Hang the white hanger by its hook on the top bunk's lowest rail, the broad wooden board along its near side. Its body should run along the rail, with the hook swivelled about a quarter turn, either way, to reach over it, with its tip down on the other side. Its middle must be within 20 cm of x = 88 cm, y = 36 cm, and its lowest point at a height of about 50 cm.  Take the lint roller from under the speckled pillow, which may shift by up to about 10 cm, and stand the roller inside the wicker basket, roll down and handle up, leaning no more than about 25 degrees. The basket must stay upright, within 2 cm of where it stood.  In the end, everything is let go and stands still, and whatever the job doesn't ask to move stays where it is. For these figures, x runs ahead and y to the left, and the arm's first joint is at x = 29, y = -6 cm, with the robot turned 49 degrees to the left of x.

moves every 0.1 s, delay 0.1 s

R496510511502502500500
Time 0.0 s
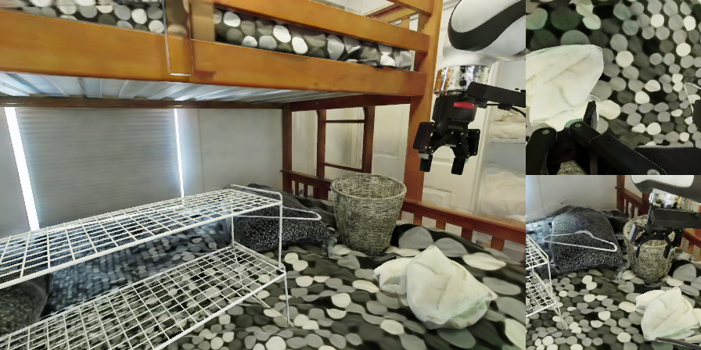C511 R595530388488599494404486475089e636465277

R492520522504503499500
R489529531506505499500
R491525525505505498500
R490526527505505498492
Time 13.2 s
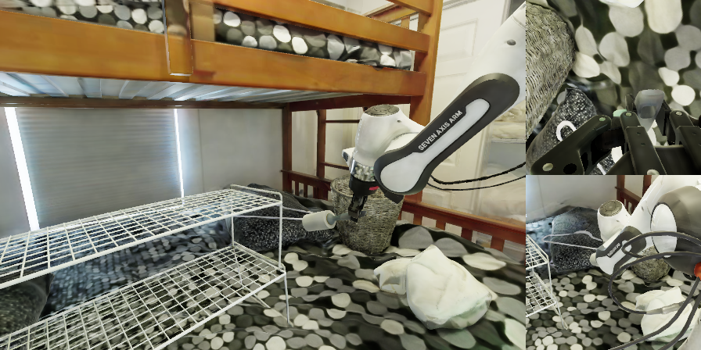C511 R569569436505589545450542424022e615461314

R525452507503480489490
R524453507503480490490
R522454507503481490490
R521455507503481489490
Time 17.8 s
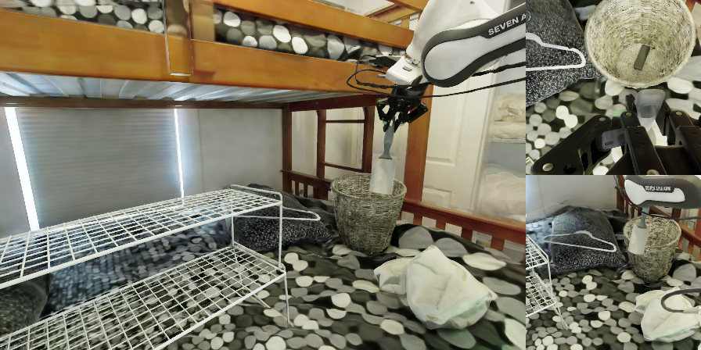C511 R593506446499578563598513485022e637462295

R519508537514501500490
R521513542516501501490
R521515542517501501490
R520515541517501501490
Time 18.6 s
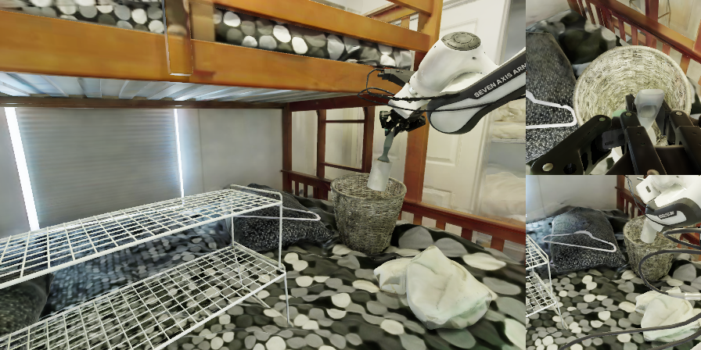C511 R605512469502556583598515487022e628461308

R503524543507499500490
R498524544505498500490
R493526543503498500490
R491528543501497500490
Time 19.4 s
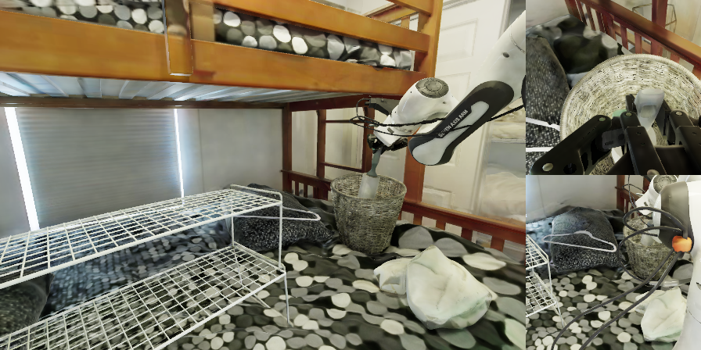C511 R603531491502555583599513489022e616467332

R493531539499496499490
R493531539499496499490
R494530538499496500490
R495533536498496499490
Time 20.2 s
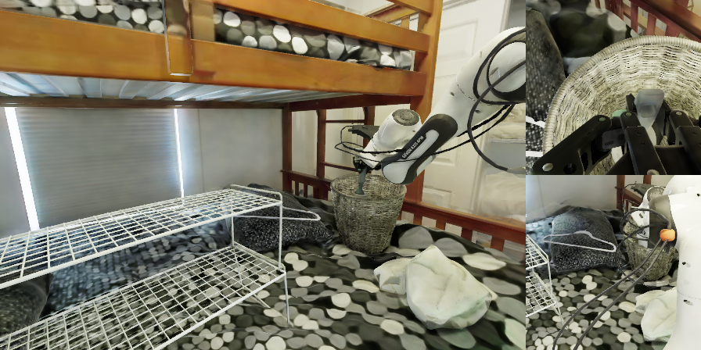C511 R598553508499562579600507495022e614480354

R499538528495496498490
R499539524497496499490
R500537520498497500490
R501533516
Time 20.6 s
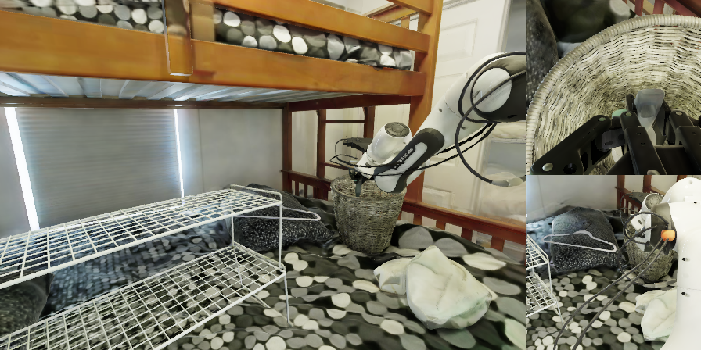C511 R598566514499565576600504498022e615488362

R500527513
R500516510
R500511508
R501507506
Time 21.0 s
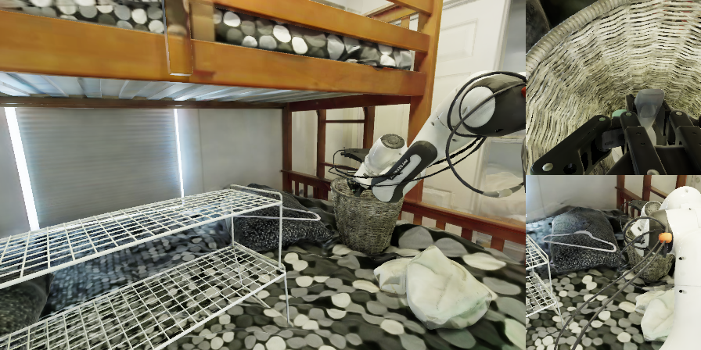C511 R597575516499567574600504499022e615493366

R502506505
R502506504
R502506503
R502509503
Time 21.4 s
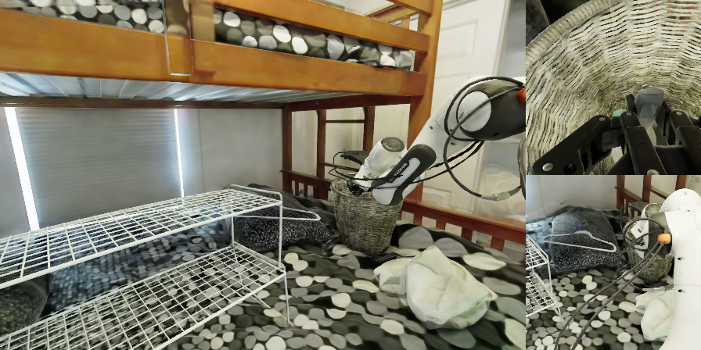C511 R597576516498566575600504500022e615494367

R502512502
R503514502
R503515501
R504516500
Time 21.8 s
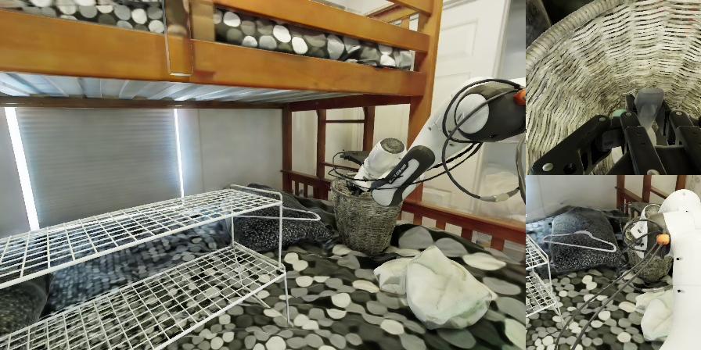C511 R597576517498565576600503500022e614495367

R504515500
R504515499
R504515499
R504515499
R504515499
R504515499
R504515499
R504515499
R501507502
R497499504
R498502504
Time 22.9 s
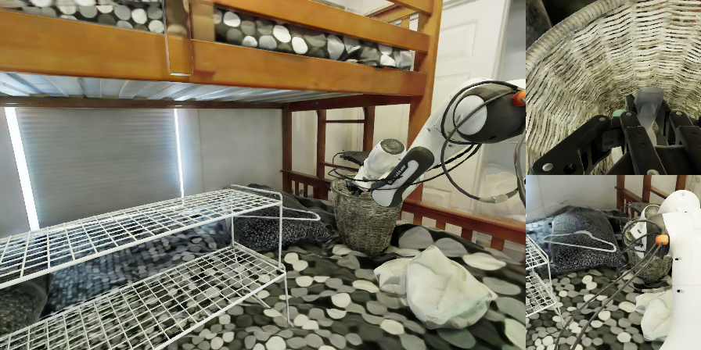C511 R596577517497565576600503501022e614495368

R498505503
R500506502
R500508502
R501508502
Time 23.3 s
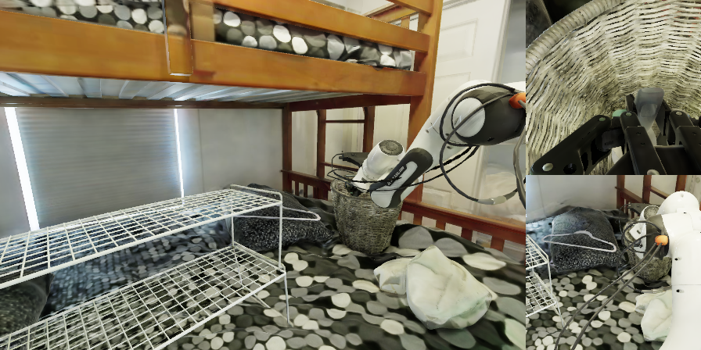C511 R596578518497565576600503501022e614496368

R501505502
R501503502
R501504502
R501504502
R501504502
R501504502
R501504502
R501504501
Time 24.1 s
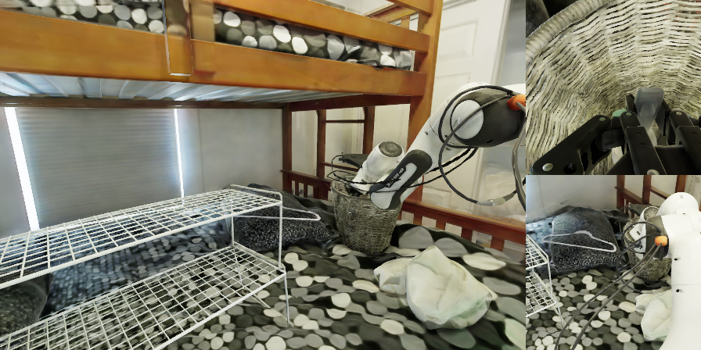C511 R596579518497566576600504500022e614497369

R500504501
R500504500
R500504500
R499504499
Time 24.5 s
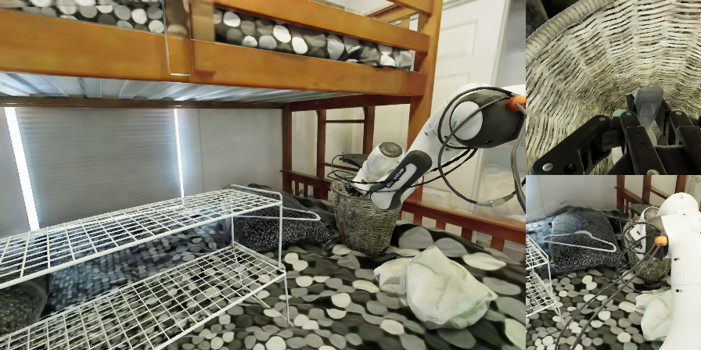C511 R596579518497565576600504500022e614497369

R499504499
R499504499499500500520
R499504499499500500520
R499504499499500500520
R500500500500500500512
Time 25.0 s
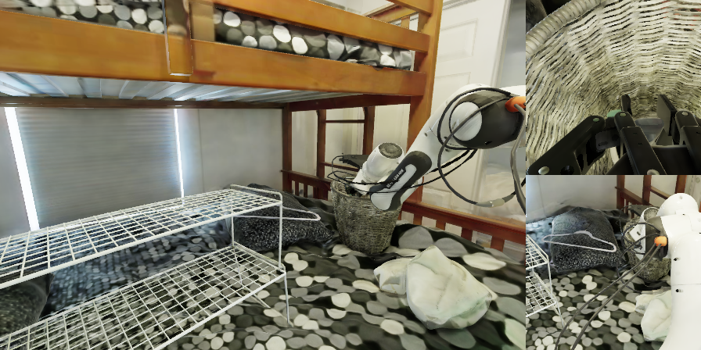C511 R596581518497566575600504500040e614498369

R500495501
R501492501
R501493500
R501495499
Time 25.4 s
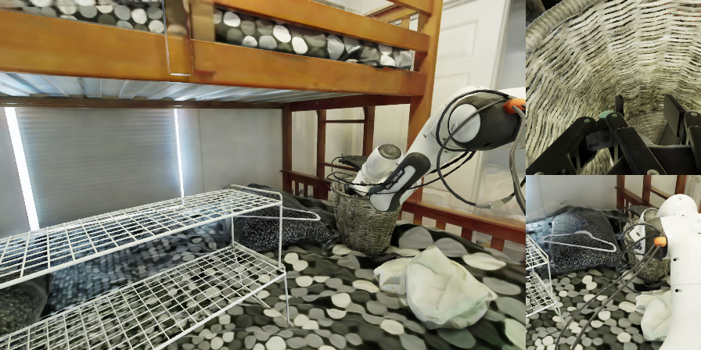C511 R596581519497565576600505499042e613498370

R501497498
R501498497
R501498497
R501498497
R500483488
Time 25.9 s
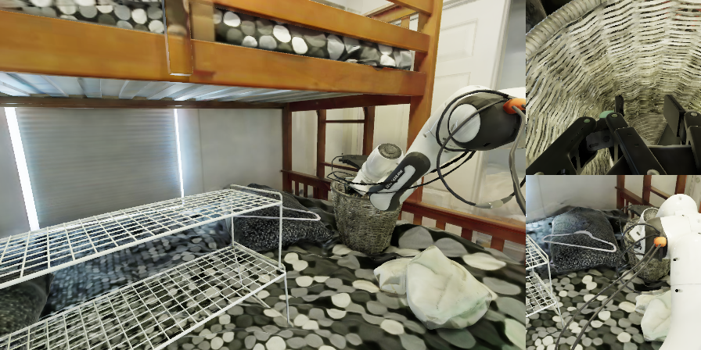C511 R596580519498565576600505499042e613497369

R501468480
R498456467499502502500
R495449457497504504500
R487453444495509510500
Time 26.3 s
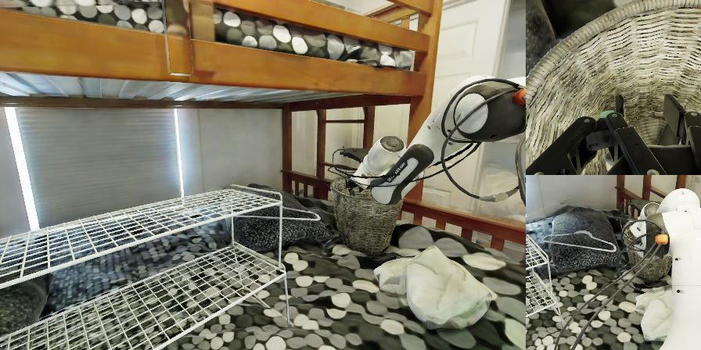C511 R595569516497563578600506499042e613491364

R482459436493514515500
R477467431492518518500
R476471429491519519500
R476477435491520519500
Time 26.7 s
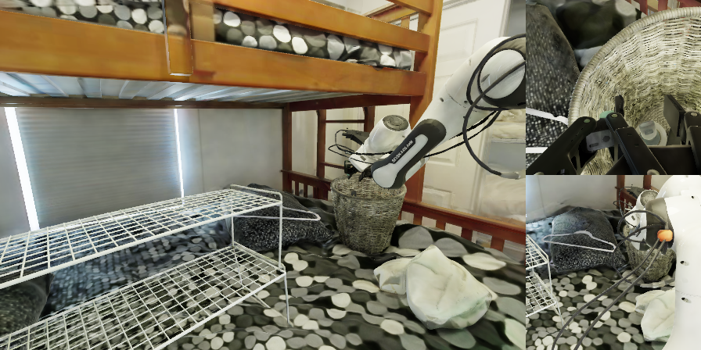C511 R588554502497565576596523485042e612478351

R477481441492520519500
R485490455493515514500
R482496463494515514500
R478500468494517515500
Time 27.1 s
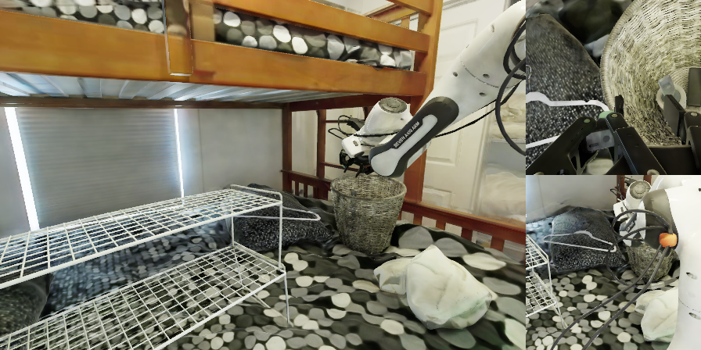C511 R580548489497568573587538469042e610470339

R471505474494519517500
R465508478494520518500
R462514486494520518500
R462518493494520517500
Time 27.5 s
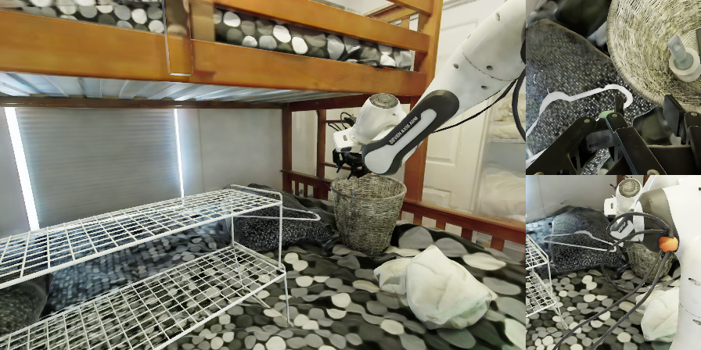C511 R569549483496571570570553451042e608469336

R475515499496514511500
R474519507496514511500
R472523514497515512500
R475521516497514510500
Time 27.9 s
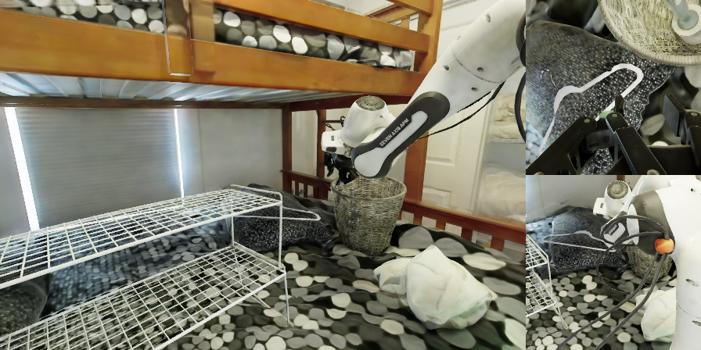C511 R560553481495573568553560440042e604470337

R471526519497514511500
R468529521497515512500
R472526520497513510500
R471530523497513510500
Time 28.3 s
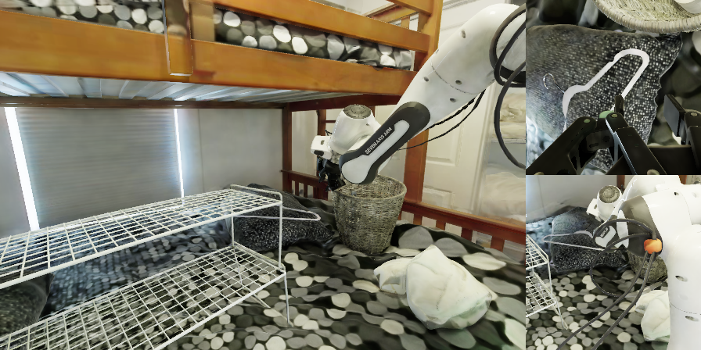C511 R552560483494574566536564432042e599475342

R472533526497514511500
R473533527497514511500
R474537529498513511500
R475540531498513510500
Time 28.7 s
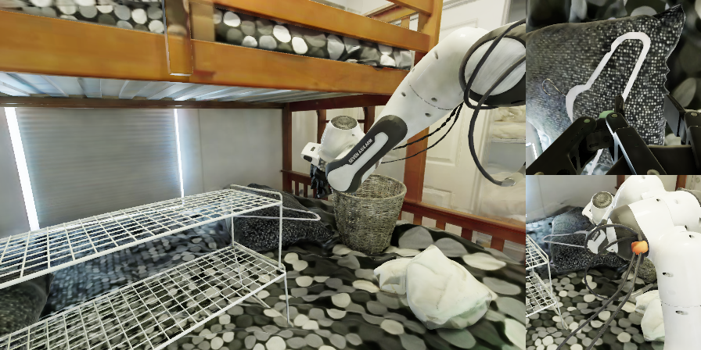C511 R545569488493576565519565426042e593481348

R475541532498512510500
R479534528499509508500
R480530526499508507500
R482526524499507507500
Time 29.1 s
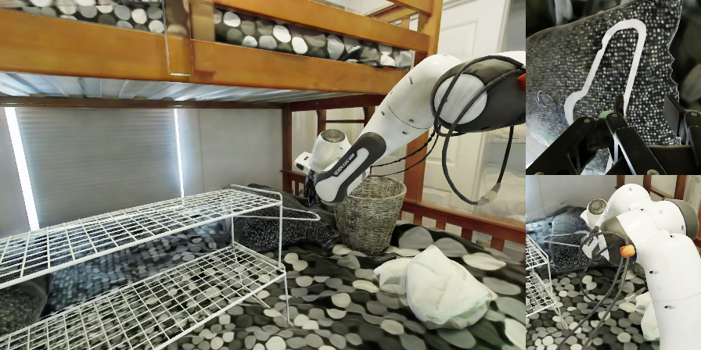C511 R541579493493577564505564423042e589489354

R483523522500506507500
R485522519500505506500
R487520517499504505500
R488517515500503504500
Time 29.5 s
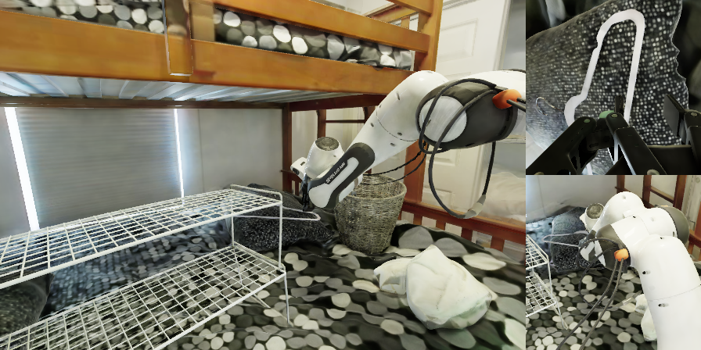C511 R538584497493577564497564423042e586495358

R489515514500503504500
R490514513499503504500
R491514513499502504500
R491515512499502504500
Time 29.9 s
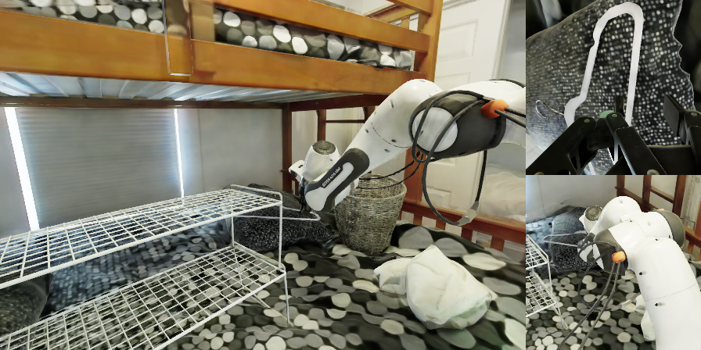C511 R536586499492576564493564423042e585498360

R493513511499502503500
R495511510
R496509508
R497508507
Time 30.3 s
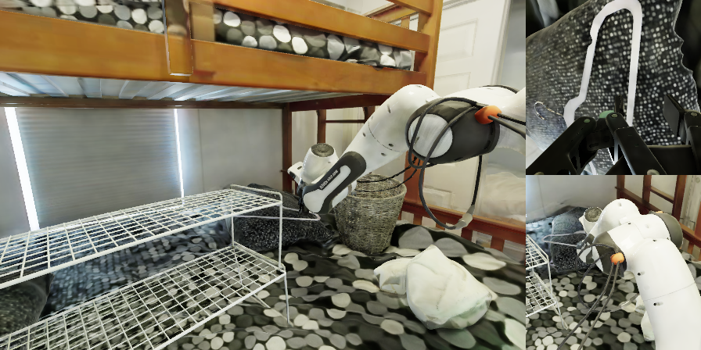C511 R535588500492576564491563423042e584500361

R497507507
R497507506
R498507505
R499506504
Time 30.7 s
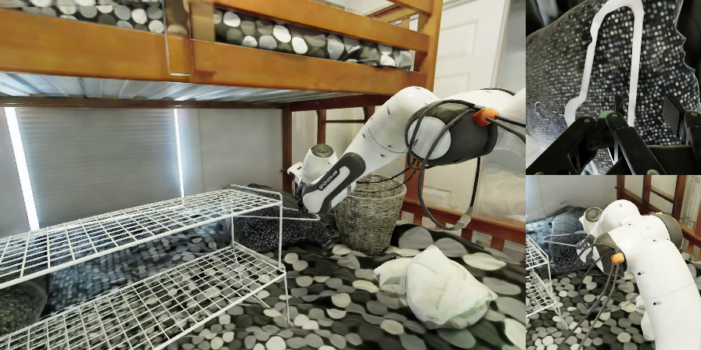C511 R534589501491576564490563423042e584501362

R499503502
hold
hold
R500499498
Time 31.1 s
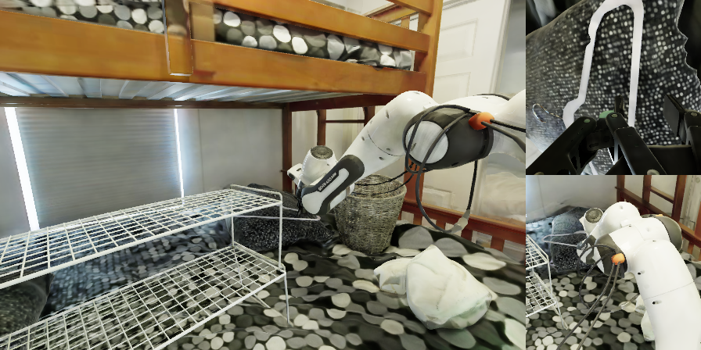C511 R534590502491577564489563423042e585503363

R501499498
R502500498
R501500498
R501500498
R501500498
R501499498
R501499498
R501500498
R501499498
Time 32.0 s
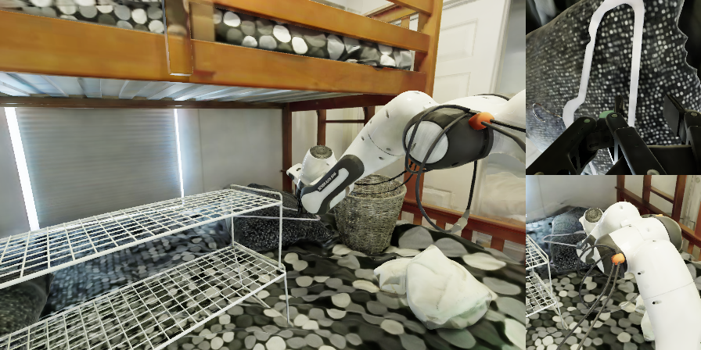C511 R534590502491577563490563423042e585503363

R501499498
R502499498
R502499498
R501499498
R501500498
R499509506498500500500
R497518514496499501500
R494525522495498502500
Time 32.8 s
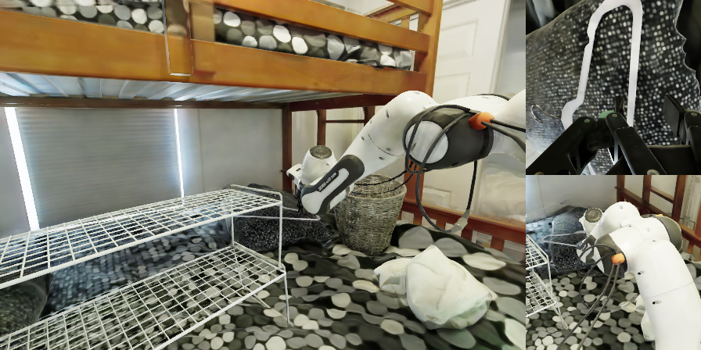C511 R534591501492578562490561422042e585504364

R491527530495498503500
R491524531496497503500
R490524530498498503500
R489522527500498503500
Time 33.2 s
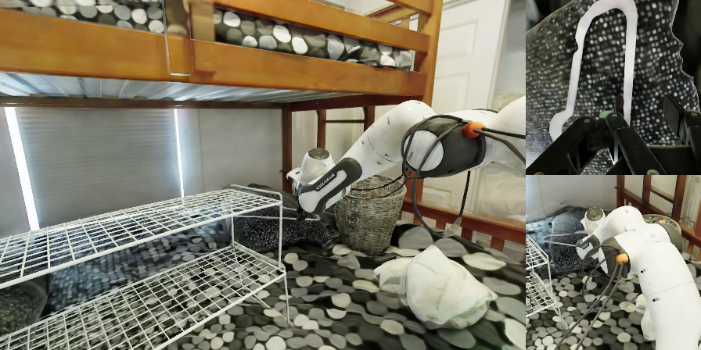C511 R534597505492581557489557418042e587510368

R489520525501498503500
R489518522501497503500
R490516520500497502500
R492514518500498502500
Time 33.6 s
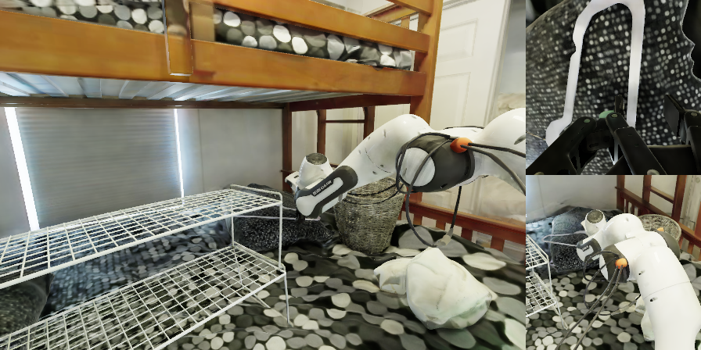C511 R533601509492581558490557418042e586517371

R492513517500498503500
R492513516501498503500
R492513515501497503500
R493511513500497503460
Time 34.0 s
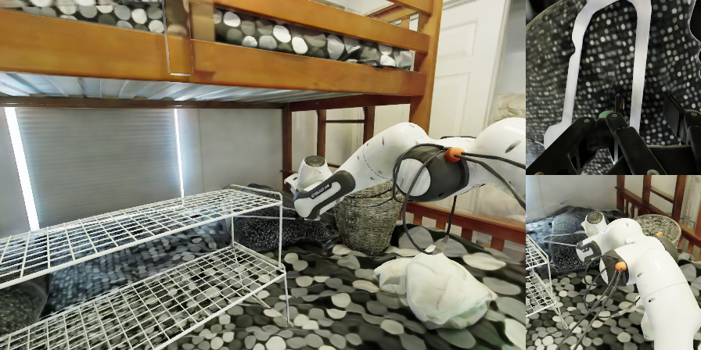C511 R533604511492581558489557419042e586522372

R493508511500498503460
R494506510500498503462
R494505508500498502471
R494506507500498502481
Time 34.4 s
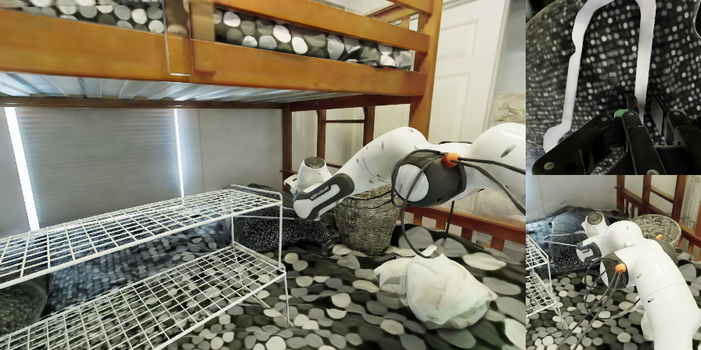C511 R532604512492581558489557419011e586524373

R495507507500498502489
R495506506500497502490
R495504505500498501490
R495504504
